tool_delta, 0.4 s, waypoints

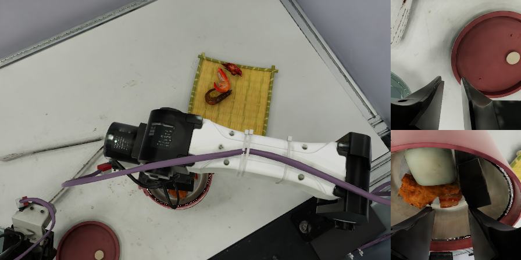R -10 629 91, -4 100 2, 10 -1 99, 42. L -311 699 -74, 13 90 41, 96 -1 -27, 22. Camera 775, 1 96 27, 100 -1 0

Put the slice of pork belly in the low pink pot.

R493501512501494500499 L500500500500500500499
